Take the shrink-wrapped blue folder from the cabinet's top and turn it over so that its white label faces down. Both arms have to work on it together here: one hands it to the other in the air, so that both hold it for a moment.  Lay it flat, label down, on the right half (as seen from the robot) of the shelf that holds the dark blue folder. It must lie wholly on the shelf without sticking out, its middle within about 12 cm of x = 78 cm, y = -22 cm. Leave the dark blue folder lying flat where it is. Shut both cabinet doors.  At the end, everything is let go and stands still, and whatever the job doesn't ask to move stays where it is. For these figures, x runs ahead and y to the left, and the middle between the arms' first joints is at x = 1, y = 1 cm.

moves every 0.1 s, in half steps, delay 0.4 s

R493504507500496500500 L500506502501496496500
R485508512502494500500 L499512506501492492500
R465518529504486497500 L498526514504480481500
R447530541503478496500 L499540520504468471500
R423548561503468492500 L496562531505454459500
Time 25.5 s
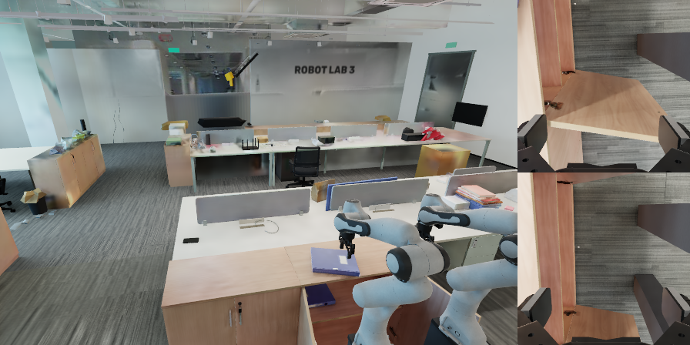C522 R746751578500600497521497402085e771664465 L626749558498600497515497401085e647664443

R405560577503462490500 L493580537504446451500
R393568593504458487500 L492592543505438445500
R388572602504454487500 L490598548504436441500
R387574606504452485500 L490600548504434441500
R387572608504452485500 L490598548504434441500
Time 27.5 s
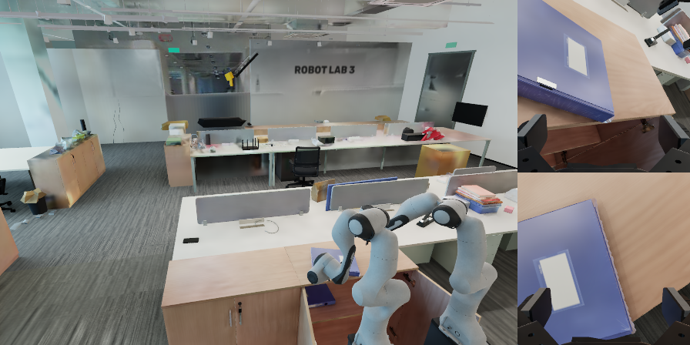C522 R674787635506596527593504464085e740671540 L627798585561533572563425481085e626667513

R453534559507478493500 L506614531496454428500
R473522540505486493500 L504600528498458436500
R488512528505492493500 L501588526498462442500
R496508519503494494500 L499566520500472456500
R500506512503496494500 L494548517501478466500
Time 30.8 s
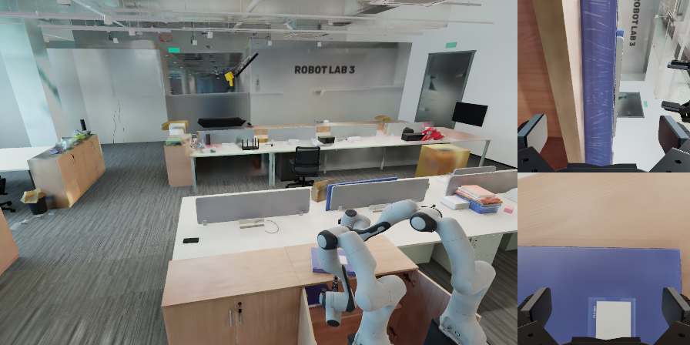C522 R657801657504593538599500489085e727694558 L631830593529499596499400499085e607712547

R459602590517500510500 L500506514
R466590561513500508500 L502508512
R473578540511500507500 L501508510
R478560517507500505500 L501510508
R482544502507502505500 L501510506
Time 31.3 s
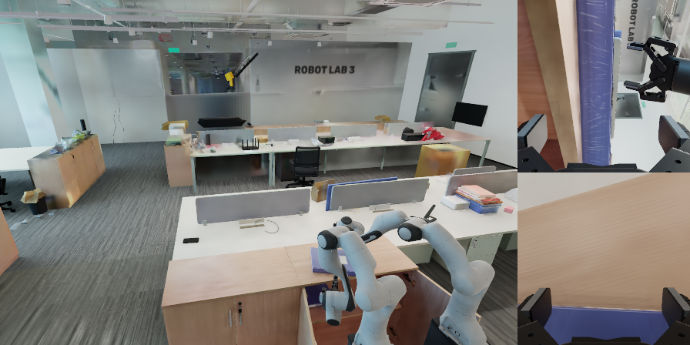C522 R652820675501589546600504491085e722715566 L631829595529498596500400498085e607712547

R483524480505502505500 L501510506
R483512464505504505500 L501508504
R484504442505504505500 L501506504
R490502421 L503504504
R495498402
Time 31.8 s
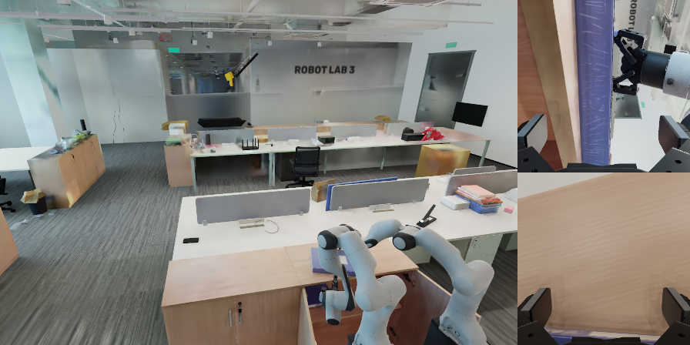C522 R649832677500587549600504492085e719728567 L631830596529498596500400498085e607712547

R500496391
R506494392496504503500
R509492400496504503500
R514492420496504503500
R514492440496504503500
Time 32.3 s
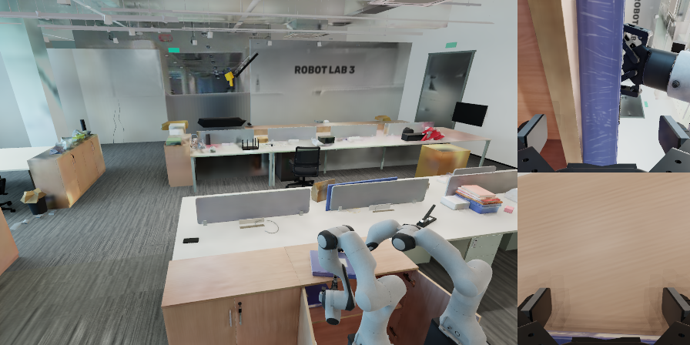C522 R644834667499586552600506493085e715724563 L631831597529499596500400499085e607712547

R515492462
R513492476
R512492486
R511494489
R509494491
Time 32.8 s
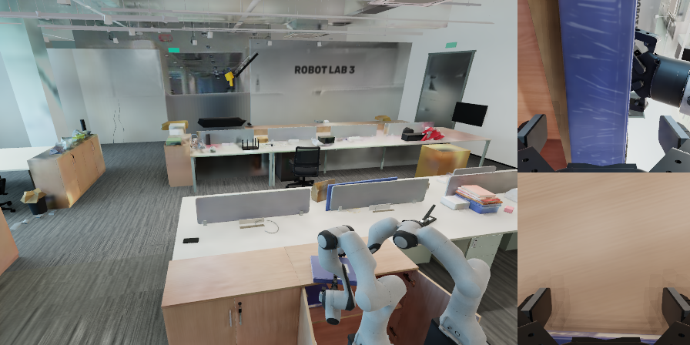C522 R644833654500586551600505492085e712715558 L631831597529499596500400499085e608712547

R507494491
R507494491
R505494493
R503496496
hold
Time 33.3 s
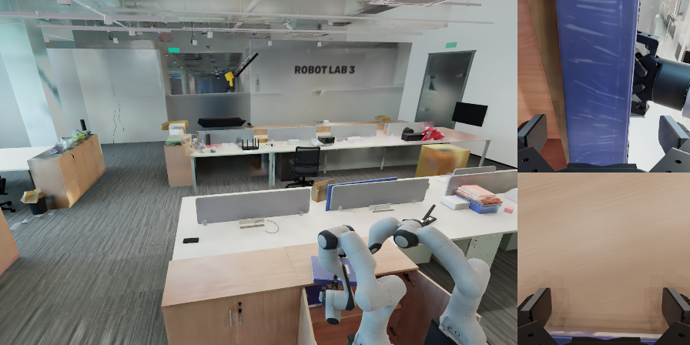C522 R645833653499586550599506492085e712713558 L631831597529499596500400500085e608712547

hold
hold
R496502503
R496502503
R496502503
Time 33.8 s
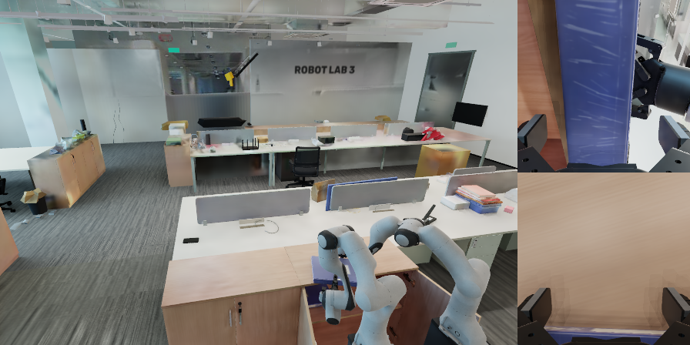C522 R646832652499587550599507491085e712711557 L631831597529499596500400500085e608712547

R496502503
R496502503
R496502503
R496502503
R496502503
R499492504
R499482506
R507458507 L500498498500502500460
R515436508498500498500 L500498498500502500460
R542406500491498495500 L500498498500502500460
R569386491485496490500 L502498498500502500460
R607374470476494485500 L504498499500502500460
R635368452468494484500 L503494504502502500460
R657370433461494481500 L503492506502502500466
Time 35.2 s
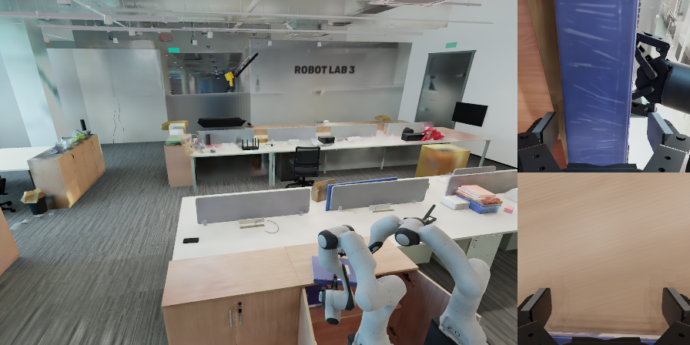C522 R645826654498586552599507491085e715707557 L631831597529500596500400500054e608712547

R669374419459492481500 L503494504502502500465
R674378412457490479500 L503488504502502500465
R672382409457490481500 L502484502
R665394404456492490500 L505466495504506503490
R654404401457496498500 L509450489507510507490
